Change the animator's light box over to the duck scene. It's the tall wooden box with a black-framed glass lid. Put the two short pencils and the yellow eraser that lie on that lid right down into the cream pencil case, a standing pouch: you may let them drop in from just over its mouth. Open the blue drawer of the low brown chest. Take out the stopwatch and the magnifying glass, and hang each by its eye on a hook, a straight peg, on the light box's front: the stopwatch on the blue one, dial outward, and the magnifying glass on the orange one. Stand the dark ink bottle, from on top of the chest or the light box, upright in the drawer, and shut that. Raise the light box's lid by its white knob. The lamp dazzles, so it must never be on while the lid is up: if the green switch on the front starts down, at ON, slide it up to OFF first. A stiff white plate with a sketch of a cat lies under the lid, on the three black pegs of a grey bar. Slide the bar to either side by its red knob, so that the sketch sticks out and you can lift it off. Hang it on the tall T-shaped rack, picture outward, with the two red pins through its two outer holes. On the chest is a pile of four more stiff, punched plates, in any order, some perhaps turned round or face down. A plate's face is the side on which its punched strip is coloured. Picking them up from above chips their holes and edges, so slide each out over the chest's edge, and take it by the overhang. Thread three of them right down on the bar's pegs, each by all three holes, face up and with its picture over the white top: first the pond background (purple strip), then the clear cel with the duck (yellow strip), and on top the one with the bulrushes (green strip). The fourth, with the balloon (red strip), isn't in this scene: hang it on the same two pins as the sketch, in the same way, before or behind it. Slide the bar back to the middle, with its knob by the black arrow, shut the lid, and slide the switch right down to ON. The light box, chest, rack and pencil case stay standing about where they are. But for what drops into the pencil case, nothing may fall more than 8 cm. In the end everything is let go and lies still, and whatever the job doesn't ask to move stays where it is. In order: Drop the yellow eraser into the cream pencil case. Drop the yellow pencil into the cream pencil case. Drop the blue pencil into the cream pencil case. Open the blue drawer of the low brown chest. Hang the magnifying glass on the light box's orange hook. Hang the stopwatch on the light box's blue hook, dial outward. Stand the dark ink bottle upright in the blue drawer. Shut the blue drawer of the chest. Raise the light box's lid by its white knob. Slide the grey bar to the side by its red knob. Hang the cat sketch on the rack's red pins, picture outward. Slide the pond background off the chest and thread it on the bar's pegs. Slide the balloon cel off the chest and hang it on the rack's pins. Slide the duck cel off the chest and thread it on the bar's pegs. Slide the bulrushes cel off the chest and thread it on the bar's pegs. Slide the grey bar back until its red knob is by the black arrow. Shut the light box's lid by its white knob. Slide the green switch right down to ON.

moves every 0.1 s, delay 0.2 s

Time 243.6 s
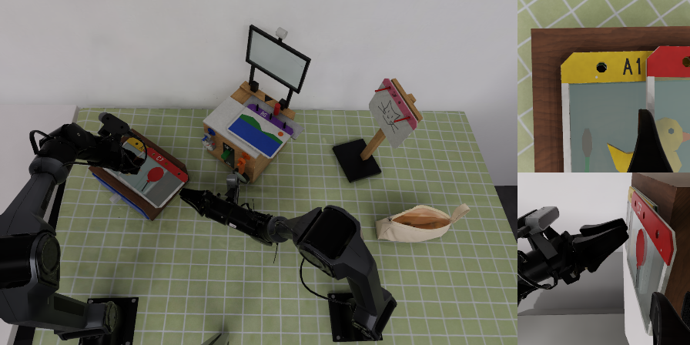C564 R463686323409503541502600498014 L433682345536585538583489445030

R495500498 L498456525514494499500
R496499498 L499461520512495498500
R496499498 L499465518511495498500
R496499498 L499470515510496498500
R496499498 L499473512509496498500
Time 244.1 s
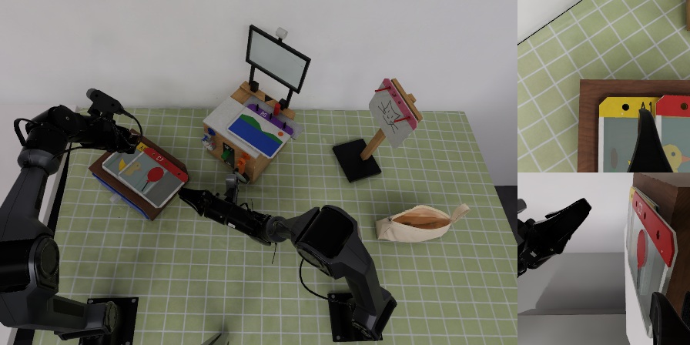C564 R462686323409502541501600499014 L432666355535578552585496448030

R496499498 L499477510508497499500
R496500497 L499479509507497499500
R497501498 L499482507506497499500
R499502499 L499484506505497499500
R499502499 L499486505505497499500
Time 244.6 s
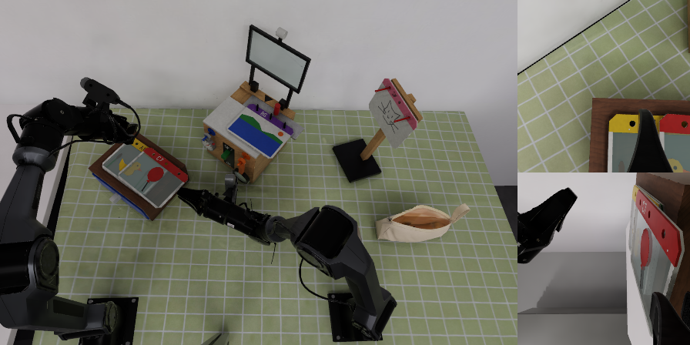C564 R461686323409501541500600499014 L432661358535574557586498450030

R500503499 L499486505505497499500
R500503500 L499487505504498500500
R500503499 L499488504504498500500
R500503499 L499490503504498500500
R500502500 L499492503503498500500
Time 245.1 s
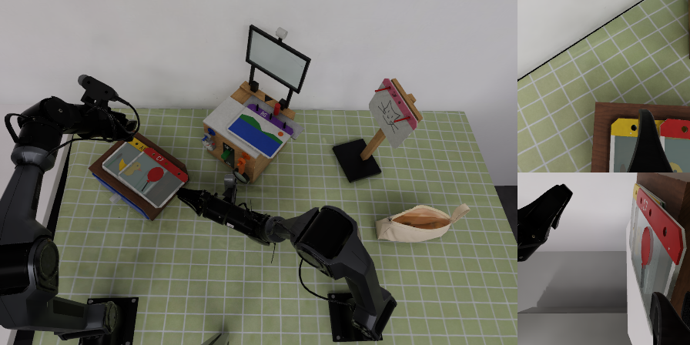C564 R461686323409501541500600499014 L432659359535573559587499451030

R500502499 L498492503503498500500
R500502499 L498492502503498500500
R500502500 L498492502503499500500
R500502499 L499492502503499500500
R500502499 L499492502503499500500
R500502500 L499492502503499500500
R500502499 L499492502503499500500
R500502499 L500492502503499500500
R500502500 L500492502503499500500
R500502499 L499493502
R500502499 L499493502
R500502500 L499494503
R500502499 L499494502
R500502499 L499494502
R500502500 L499494502
R500502500 L499494502
R500502499 L499494502
R500502499 L500495502
R500502500 L500496502
R500502500 L500498501
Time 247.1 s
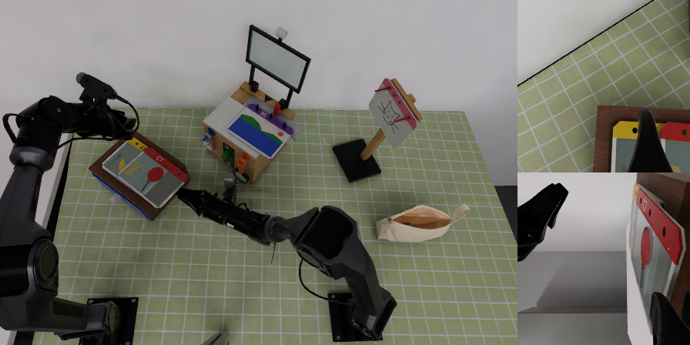C564 R461686323409501541500600499014 L432657359534571561587499451030

R500502499
R500502499
R500502500
R500502499499500499512
R500502499499500499512
R500502499499500499506
R500502500
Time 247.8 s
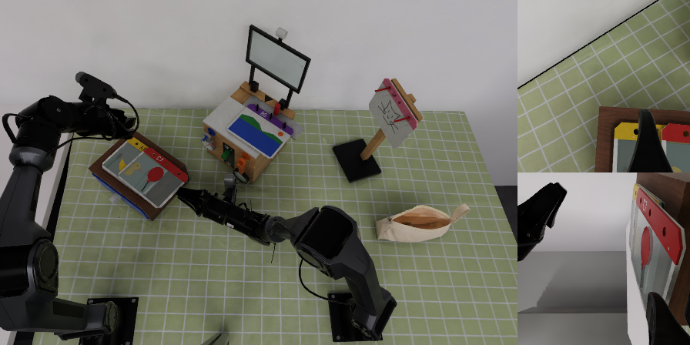C564 R461686322409501541500600499025 L432657359534571561588500452030

R500502500
R500502500
R493502503
R485501506500502500500
R483502508
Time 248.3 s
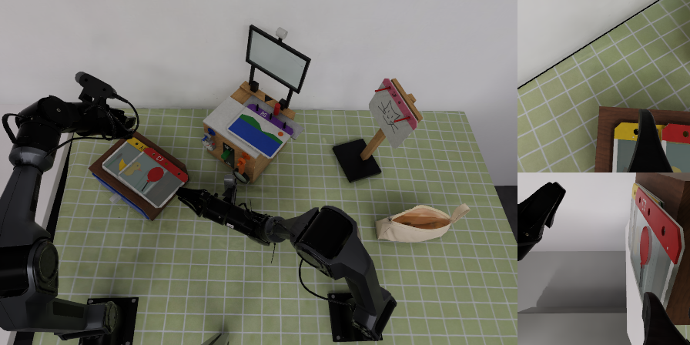C564 R461686323409501541501600499025 L432657359534571562588500452030

R484503507500503500500
R488503506
R491503506
R494502504
R495503503500501500500
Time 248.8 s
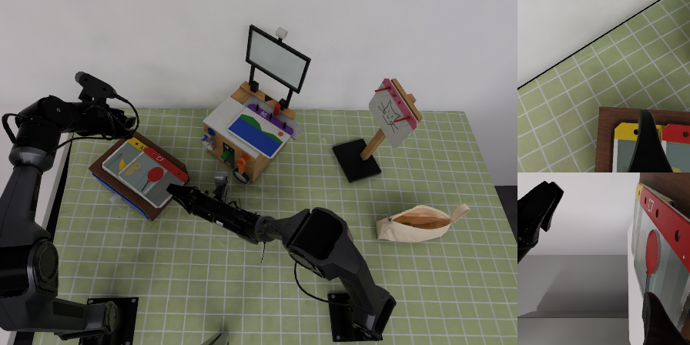C564 R455686325410500543500600500025 L432657359534571562588500452030

R496503502
R497502502
R498501502
hold
R500502501
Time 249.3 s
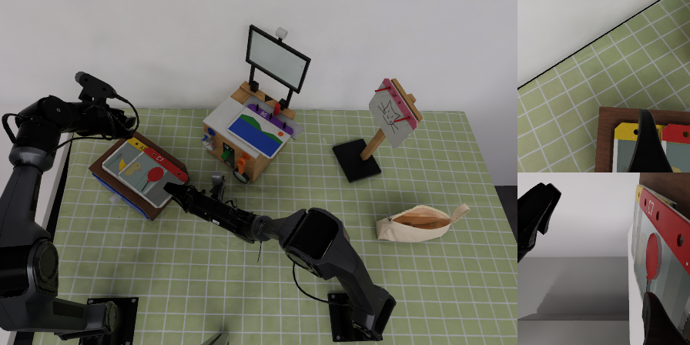C564 R453686326410499544499600500025 L432657359534571562588500452030

R500502500
R500502500
R500503500
R500503500
R500502500
R500502501
R500502500
R500502501
R500502501
R500502501
R500502501
R500502501
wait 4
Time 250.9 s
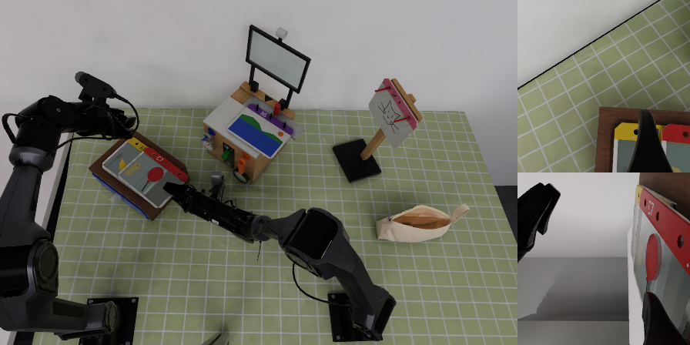C564 R453687326410500544500600500025 L432657359534571562588500452030

hold
R500500500501500500474
R500500500501500500474
R500500500500500500489
R501504500
R501503500
R501503500
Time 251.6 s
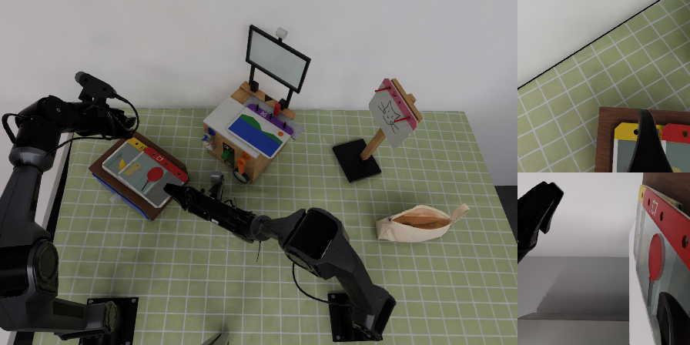C564 R453686326410499544499600501004 L432657359534571562588500452030

R501503500
R501503500
R501503500
R501503500
R501493499
R501483499
R505476497501500498496
R509471494503500498496
R527466488510499494496
R543461482518498490496
R557458485523498488496
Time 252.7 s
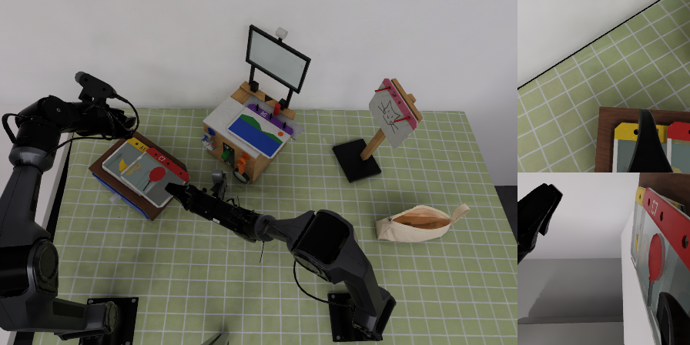C564 R456683325411507544507600500004 L432657359534571562588500452030

R564457489525499489496
R567459496525502490496
R569461500525504491496
R569463504524507491496
R569465507524508492496
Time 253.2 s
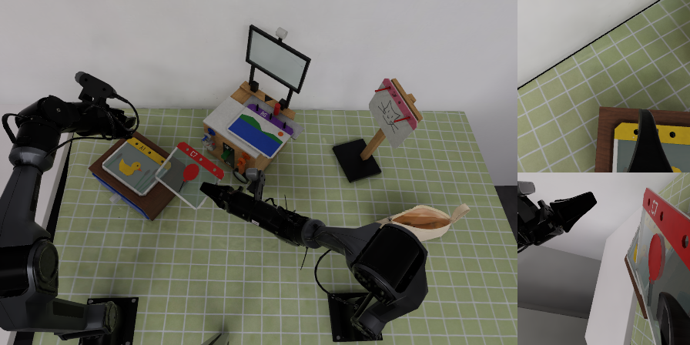C564 R484670322413511548526593527004 L432657359534571562588500452030

R569466509524510491496
R569467511524511491496
R569468512524513489496
R569470513523514488496
R569472513523516486496
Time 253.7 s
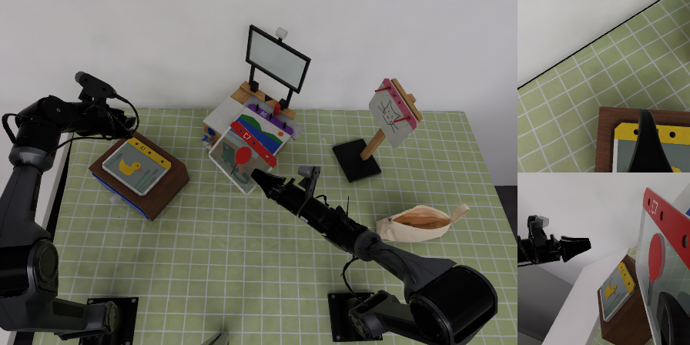C564 R515660329424507565546576545004 L432657359534571562588500452030

R569474513522516484496
R570477514520517480496
R569478514518517477496
R566483513515516475496
R563486515513515473496
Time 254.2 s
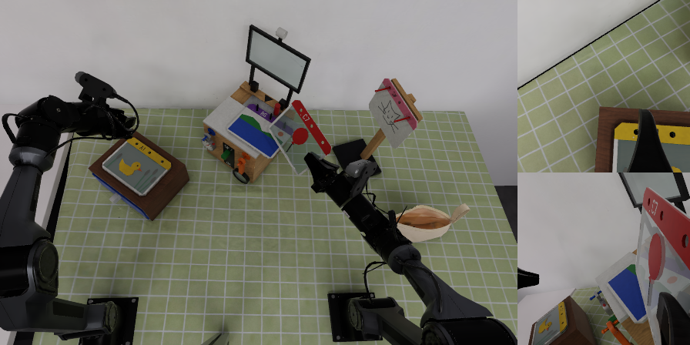C564 R543654336443505582571552547004 L432657359534571562588500452030

R555491515509512473496
R549494514507509474496
R540499514504506477496
R533503514501503479496
R526499512501501485496
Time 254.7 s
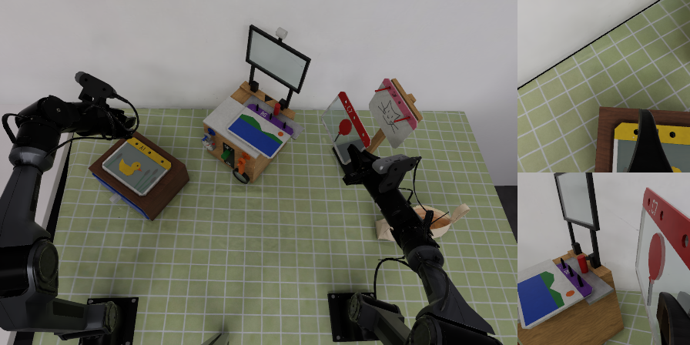C564 R568653343463513592592518534004 L432657359534571562588500452030

R522495510501500489496
R517490507502499494496
R513487506503499497496
R509487505503499499496
R506486504503498501496
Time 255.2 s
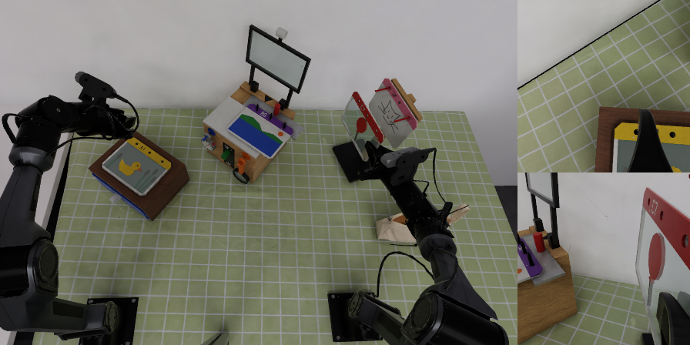C564 R579656347470521593595500531004 L432657359534571562588500452030

R503486503504497501496
R500486502504497501496
R498487502504497501496
R498487502504498501496
R498488502503498502496
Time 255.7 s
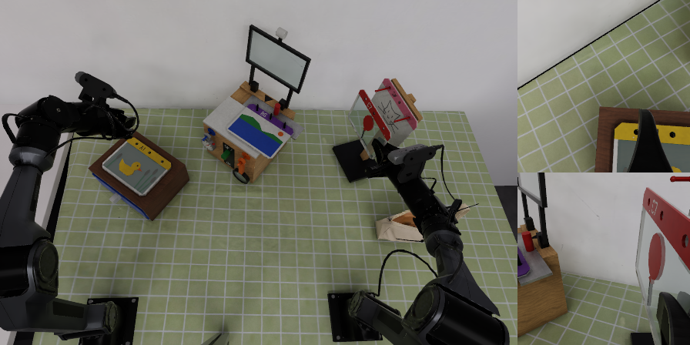C564 R583655348470522593595499531004 L432657359534571562588500452030

R498489501503498502496
R497489501503498502496
R497489501504498501496
R496489501504498501496
R496489501504498501496
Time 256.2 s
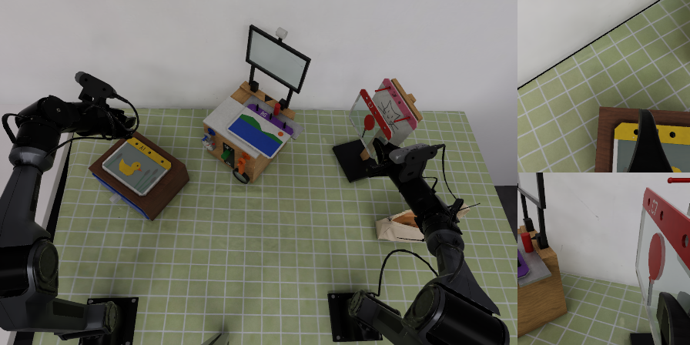C564 R583655348470522593595500530004 L432657359534571562588500452030

R496489501504498501496
R496489501504498501496
R496489501504498501496
R496489501504498501496
R496489501504498501496
R497490501503498501496
R499492501
R500495501
R500497500
hold
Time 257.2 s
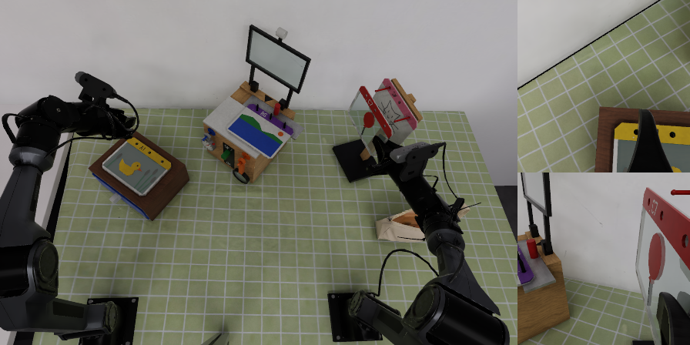C564 R583652349468519593595499532004 L432657359534571562588500452030

hold
R502495500
R504491500500501500496
R506493501
R507495501
R507497501
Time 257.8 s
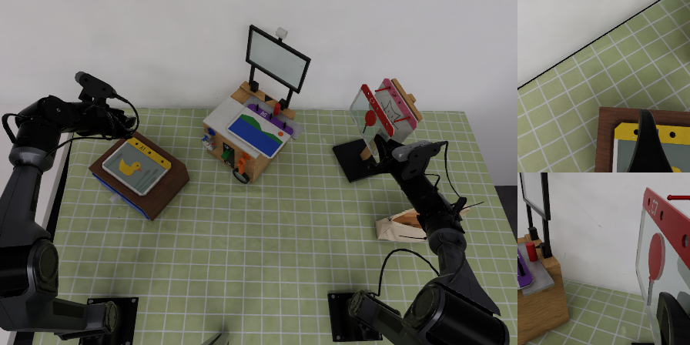C564 R583651349469519593595500532004 L432657359534571562588500452030

R505499501
R503500501
R503501501
hold
hold
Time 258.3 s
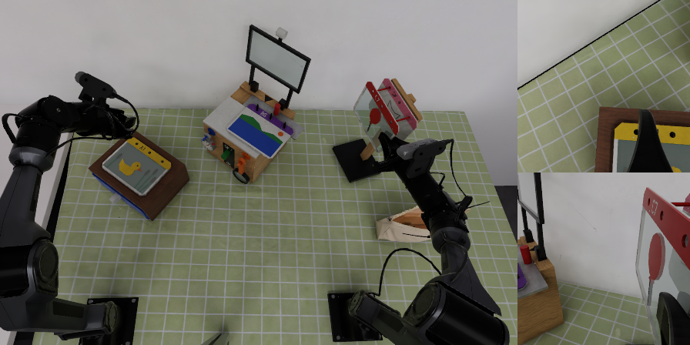C564 R585650349470518593595499531004 L432657359534571562588500452030

hold
hold
hold
hold
R500501500500500499496
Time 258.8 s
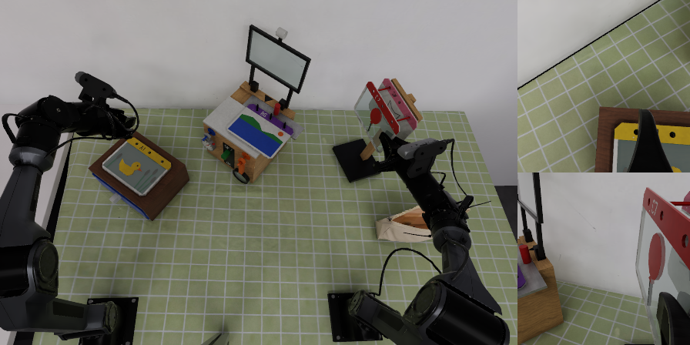C564 R586650350469519593595499531004 L432657359534571562588500452030

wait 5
R503501501
R506501501499500499496
R507500502
R507499502
R508499502
R507500502
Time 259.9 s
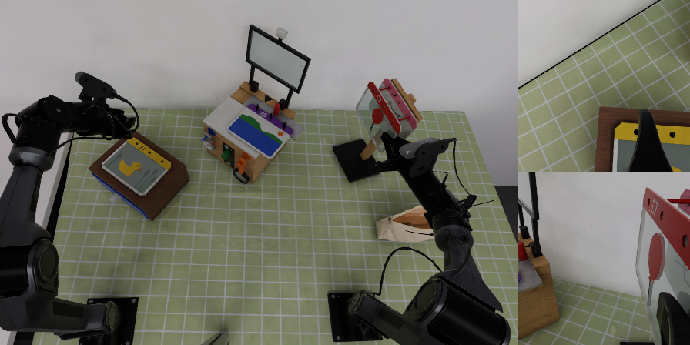C564 R588650350470520593595497532004 L432657359534571562588500452030

R506500502
R506499502
R505499501
R504499501
R503499500
